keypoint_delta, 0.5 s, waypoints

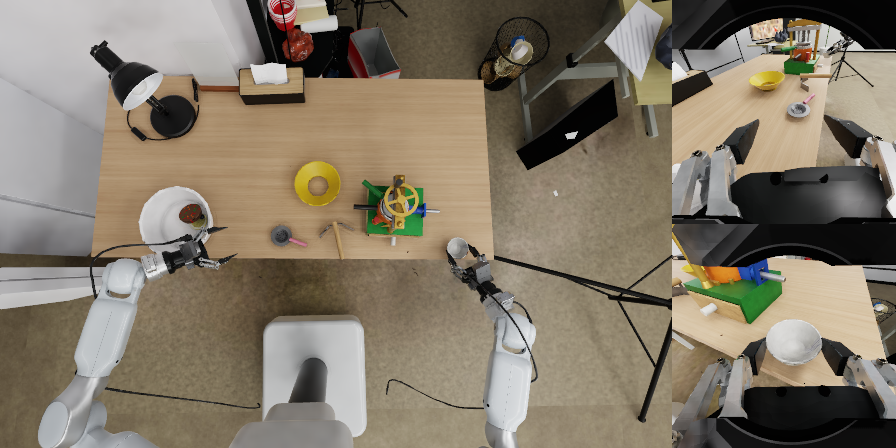R 401 1080 58, -35 47 81, 92 1 39, 70. L -322 1008 77, 85 37 37, 39 0 -92, 89. Camera 1127, 0 99 13, 100 0 0

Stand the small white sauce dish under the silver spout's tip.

R497488588475503457430501483 L500500500502500496498500504
